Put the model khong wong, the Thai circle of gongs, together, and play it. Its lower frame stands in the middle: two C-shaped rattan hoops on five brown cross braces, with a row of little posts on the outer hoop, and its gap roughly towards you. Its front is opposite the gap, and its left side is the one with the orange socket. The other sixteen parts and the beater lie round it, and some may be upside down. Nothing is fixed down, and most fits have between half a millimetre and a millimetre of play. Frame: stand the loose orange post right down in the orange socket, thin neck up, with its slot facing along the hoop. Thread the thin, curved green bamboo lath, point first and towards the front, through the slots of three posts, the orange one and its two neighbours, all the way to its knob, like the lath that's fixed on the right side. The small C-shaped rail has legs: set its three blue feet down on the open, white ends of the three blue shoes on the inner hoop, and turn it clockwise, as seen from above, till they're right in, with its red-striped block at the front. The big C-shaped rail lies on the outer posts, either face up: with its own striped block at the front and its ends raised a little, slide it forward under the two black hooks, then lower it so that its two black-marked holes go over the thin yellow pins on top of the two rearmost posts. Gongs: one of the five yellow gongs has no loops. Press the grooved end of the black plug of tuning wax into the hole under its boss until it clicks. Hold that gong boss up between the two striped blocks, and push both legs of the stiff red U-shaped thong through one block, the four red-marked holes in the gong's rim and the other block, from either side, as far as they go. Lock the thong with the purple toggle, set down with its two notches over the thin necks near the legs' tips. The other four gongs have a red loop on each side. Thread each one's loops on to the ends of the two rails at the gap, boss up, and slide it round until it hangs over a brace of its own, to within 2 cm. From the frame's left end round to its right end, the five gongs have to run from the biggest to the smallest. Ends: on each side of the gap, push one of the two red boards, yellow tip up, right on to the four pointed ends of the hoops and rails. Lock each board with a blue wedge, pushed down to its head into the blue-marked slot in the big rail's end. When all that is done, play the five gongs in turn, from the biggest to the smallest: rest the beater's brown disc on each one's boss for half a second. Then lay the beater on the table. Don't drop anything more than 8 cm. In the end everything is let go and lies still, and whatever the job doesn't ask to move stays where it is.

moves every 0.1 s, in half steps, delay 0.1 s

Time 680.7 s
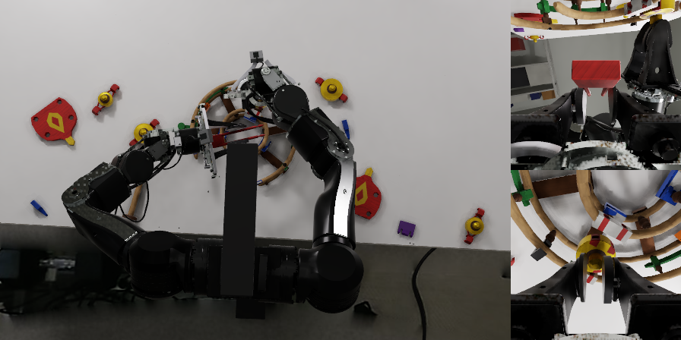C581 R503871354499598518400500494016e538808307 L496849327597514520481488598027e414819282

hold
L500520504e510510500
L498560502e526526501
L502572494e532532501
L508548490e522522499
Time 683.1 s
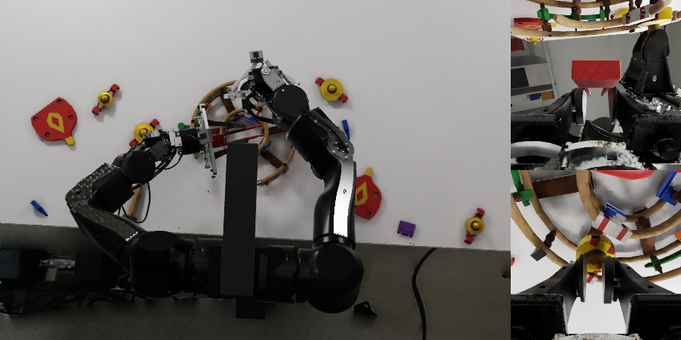C581 R503871354499598518400500494016e538808307 L496852328597514521481489597027e415820282

L498496502
L496496502
L498496502
hold
hold
hold
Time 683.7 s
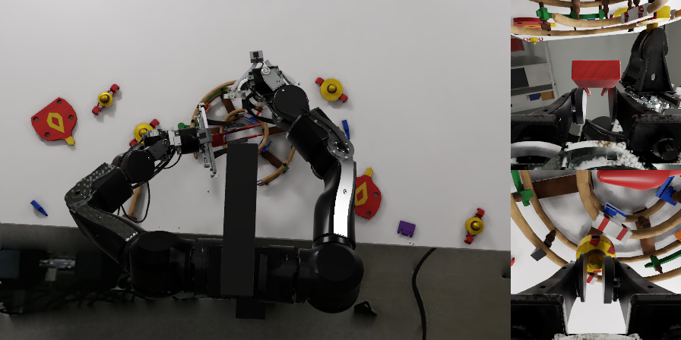C581 R503871354499598518400500494016e538808307 L496851328597514521481489597027e415820282

L502502500500498502490e500500498
L506506498502496506490e500504494
L510514496502494510490e502510490
L514522491503492512490e505514484
L520526489503488516490e507520480
L522526489503484518490e509522476
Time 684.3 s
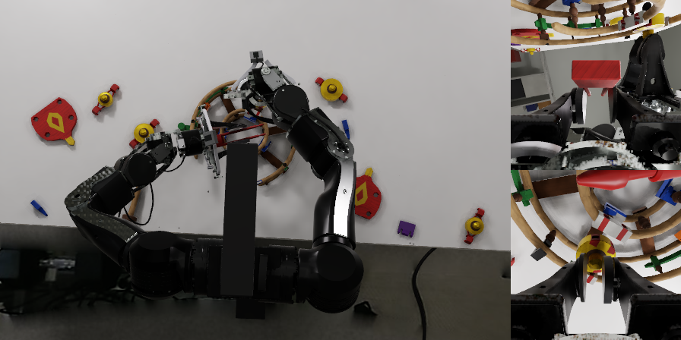C581 R503871354499598518400500494016e538808307 L497855328593524528476484596027e415821280

L522524489501482518490e511526472
L516524489499480520490e513526467
L508520490499476520490e513526465
L502516490497472520490e510524464
L494514488493470518490e512524461
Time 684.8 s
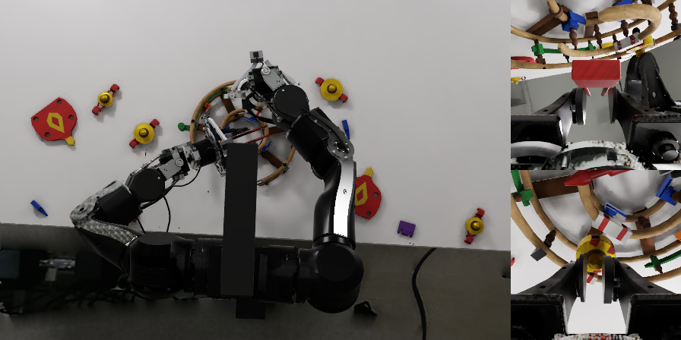C581 R503871354499598518400500494016e538808307 L498860328579541545461477589027e417826273

L490510488491470516490e512522461
L483508487489470514490e512520463
L481506485489472512490e511518466
L479504483488474508490e509514468
L481504483490478506490e509512472
